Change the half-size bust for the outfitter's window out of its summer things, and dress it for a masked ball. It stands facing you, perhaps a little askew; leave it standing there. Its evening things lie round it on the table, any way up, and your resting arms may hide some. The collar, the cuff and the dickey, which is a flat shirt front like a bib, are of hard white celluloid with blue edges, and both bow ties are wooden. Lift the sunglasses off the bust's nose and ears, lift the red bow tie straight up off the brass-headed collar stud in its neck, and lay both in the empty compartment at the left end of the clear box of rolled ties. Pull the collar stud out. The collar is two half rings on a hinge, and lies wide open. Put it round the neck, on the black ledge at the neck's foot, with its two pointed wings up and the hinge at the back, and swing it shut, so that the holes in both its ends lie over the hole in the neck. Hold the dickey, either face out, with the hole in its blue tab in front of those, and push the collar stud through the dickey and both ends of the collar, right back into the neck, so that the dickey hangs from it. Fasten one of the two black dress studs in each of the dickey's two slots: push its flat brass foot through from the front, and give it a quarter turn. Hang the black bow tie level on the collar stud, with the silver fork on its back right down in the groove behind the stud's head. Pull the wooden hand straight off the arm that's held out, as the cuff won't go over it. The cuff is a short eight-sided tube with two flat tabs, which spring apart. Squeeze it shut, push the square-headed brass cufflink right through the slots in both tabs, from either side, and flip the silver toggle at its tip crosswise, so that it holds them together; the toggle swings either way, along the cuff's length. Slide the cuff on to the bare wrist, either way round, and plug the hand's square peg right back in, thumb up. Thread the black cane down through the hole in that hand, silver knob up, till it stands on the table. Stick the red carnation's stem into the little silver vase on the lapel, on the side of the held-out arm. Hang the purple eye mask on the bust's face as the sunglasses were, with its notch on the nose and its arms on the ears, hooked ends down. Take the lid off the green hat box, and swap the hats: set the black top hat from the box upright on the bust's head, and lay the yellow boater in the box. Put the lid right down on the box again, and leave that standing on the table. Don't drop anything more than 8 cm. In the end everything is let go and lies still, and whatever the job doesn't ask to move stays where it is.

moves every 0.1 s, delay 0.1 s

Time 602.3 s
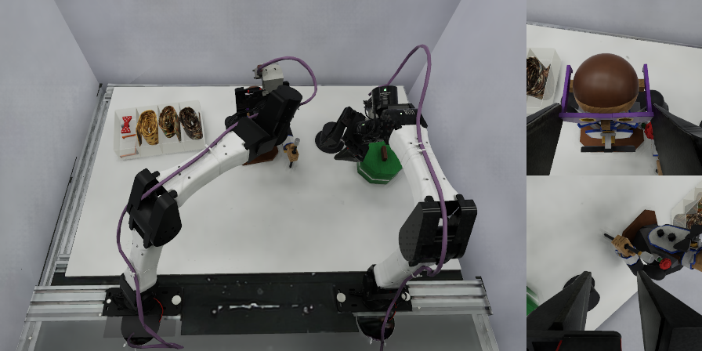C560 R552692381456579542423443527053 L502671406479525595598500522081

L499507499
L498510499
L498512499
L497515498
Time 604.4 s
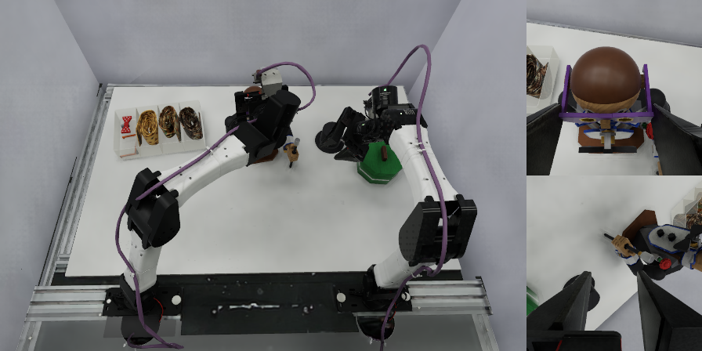C560 R552692381456579542423443527053 L501675406479524595598499522081

L499502499
L499502499
L499502499
L499502499
L499502499500500501514
L499503499
L499503499
L500495500502499500495
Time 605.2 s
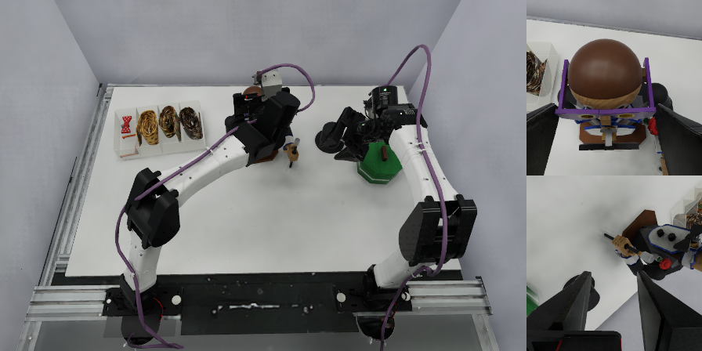C560 R552692381456579542423443527053 L501678406480527594598502520090

L502486502504498498494
L502485502505498497495
L502485502505498497500
L502486502504498498500
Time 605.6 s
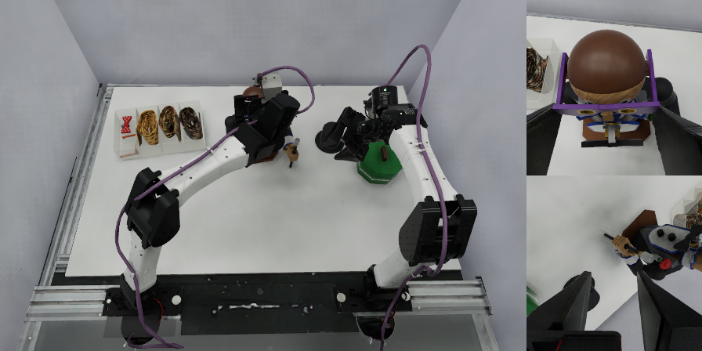C560 R552692381456579542423443527053 L501679405480528594598503520086

L502487502504499498500
L502490502503499498506
L501497501501500499506
L502500496500500500505
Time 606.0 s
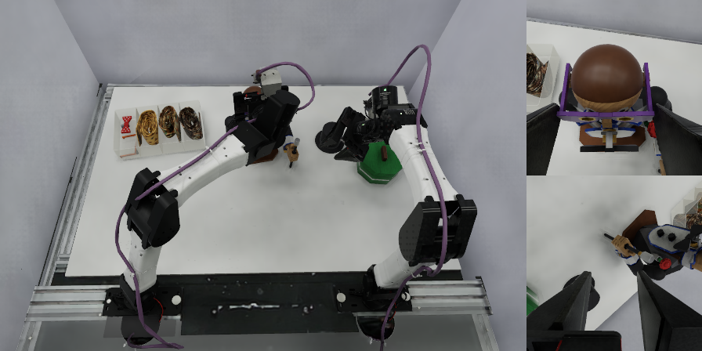C560 R552692381456579542423443527053 L501675406479525595598499522088

L504500492
L504499488
L503499486
L503499483
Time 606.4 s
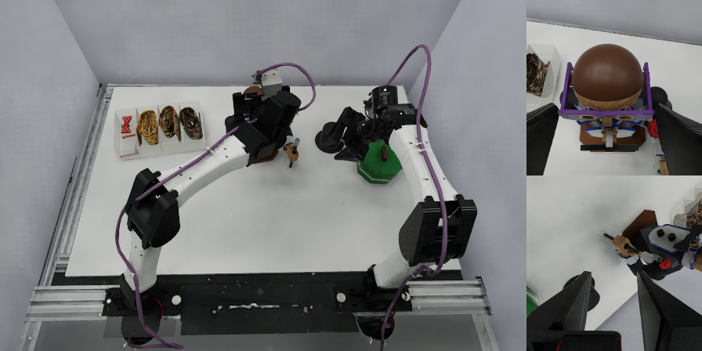C560 R552692381456579542423443527053 L502675405479524595597500522091

L500498482
L497498484
L497498483
L497499483
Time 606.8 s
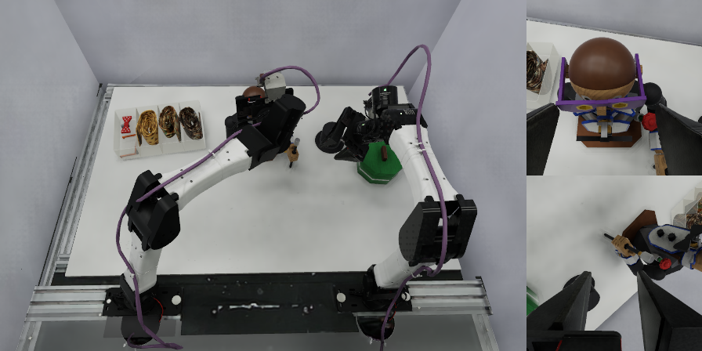C560 R552692381456579542423443527053 L503674403478523595597498523091

L497501482497501502500
L497503482497501502500
L496503482497500503500
L495504485497500503500
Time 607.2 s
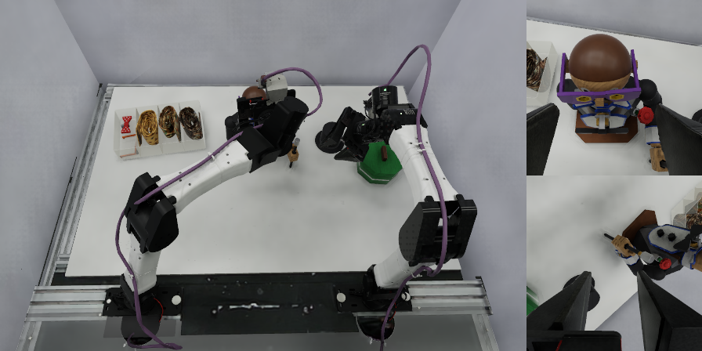C560 R552692381456579542423443527053 L505672400479523595598497522091

L494504488497500503500
L493504491497500502500
L492504492497500502500
L492503492498500502500
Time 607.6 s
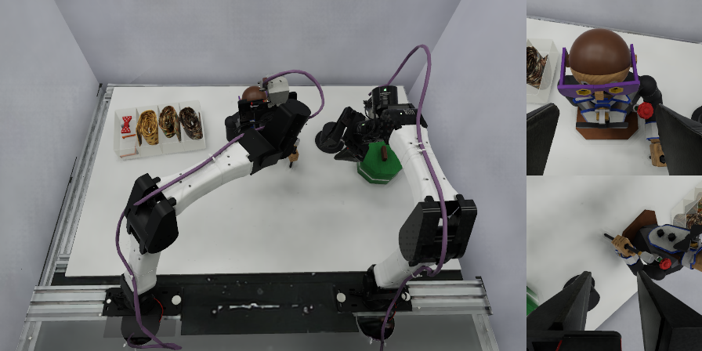C560 R552692381456579542423443527053 L505672398479523595598498522091

L493503493
L496502496
L500502498
L501503500
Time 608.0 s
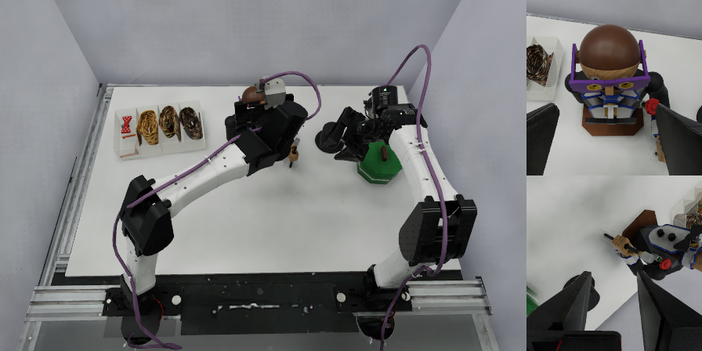C560 R552692381456579542423443527053 L503672397479524595597499522091

L501503500
L501503501
L501502501
L501502501
L501502501
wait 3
R500501503502500499500 L500501501500501498500
R499502506504500498500 L499501501500501496500
R501505512507501495500 L497501500500501491500
R502508516510501492500 L497497499501502487500
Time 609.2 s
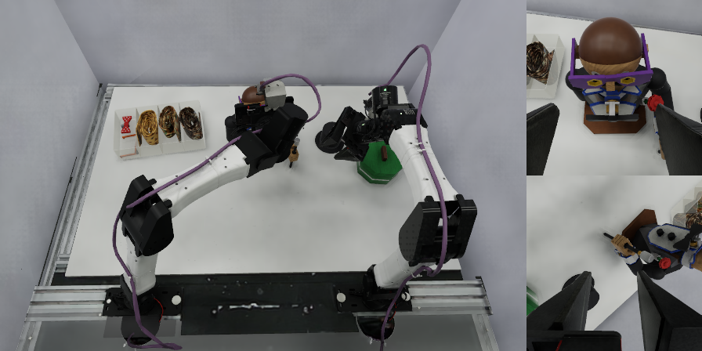C560 R552692381456579543423443527053 L503675396478525594597501522091

R506515524514503487500 L495493495502504480500
R508518531519504484500 L491489493504505474500
R511520536522505480506 L487488492504506468500
R514518540525506478506 L486487493504507465500
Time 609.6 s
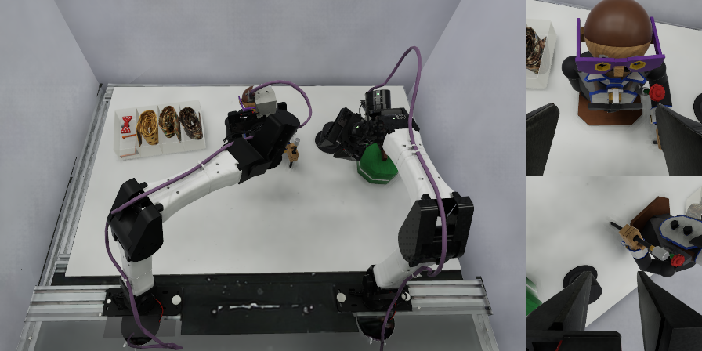C560 R553698386465579550418448524054 L500678393483528594597490520091

R515513542526506477515 L490488494504507465500
R516511542527506478511 L494490494503508466500
R516510542527507478518 L498492494503509466500
R517511543527507478511 L498493494503509467500
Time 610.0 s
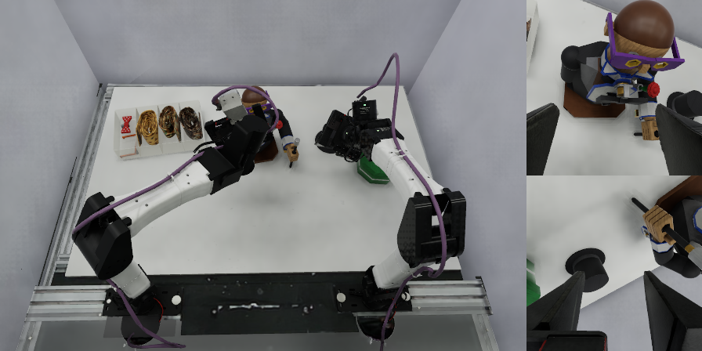C560 R555707394481574564410461519070 L493678389494530595591463517091

R516510543526507478518 L497492493503509467500
R515510543525507478511 L497489493503509467500
R516514543525508478510 L498487493504509468500
R516514541525508478500 L499486494504509470500
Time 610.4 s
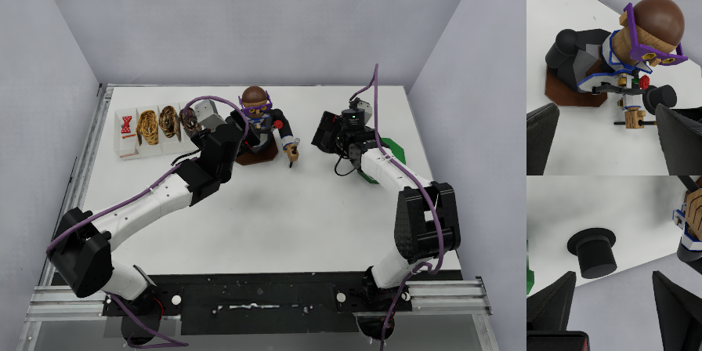C560 R559713403497562578405475517089 L488680386506530595579441513091

R514507534521507482500 L503486497504508476500
R514503530520507483500 L502486496504508477500
R512498526519507485500 L500487494504508477500
R511500522518506486500 L497489492504508478500
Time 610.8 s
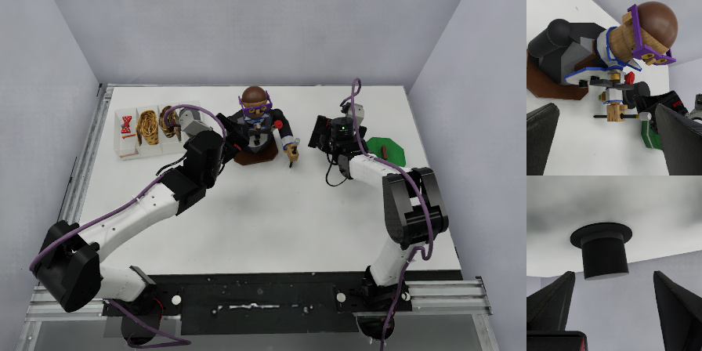C560 R562720411509550586402488518091 L486681384516526595566425510091

R508501515513505489500 L499486495504506482500
R508500511510505490500 L502484496504507482500
R507497510509504492500 L502487497504507482500
R506499509508504493500 L499491496503507482500
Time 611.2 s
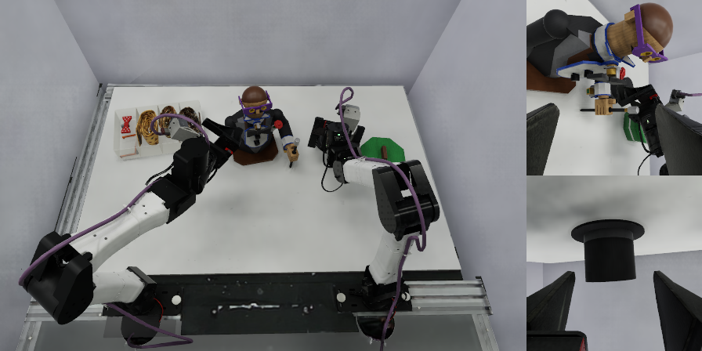C560 R564722416516540590402495520091 L484681381522523595554416508091

R505504506506504493500 L499491496503506484500
R504504503504503494500 L501488496504506485500
R503503500503503496500 L502488496504506487500
R503501499502502497500 L501489496503506489500
